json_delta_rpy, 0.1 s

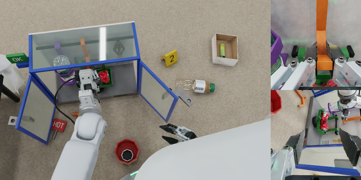R 268 -77 236, 63 67 -39, 50 3 86, 55. L 614 121 204, 96 -12 -27, -12 -99 0, 14. Camera 103 66 1172, 34 -9 -94, -25 -97 0

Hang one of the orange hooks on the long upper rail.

{"left": {"position": {"x": 0.2, "y": 0.5, "z": 0.2}, "rotation": {"roll": -0.1, "pitch": -0.6, "yaw": 0.0}, "grip": 0.30}}
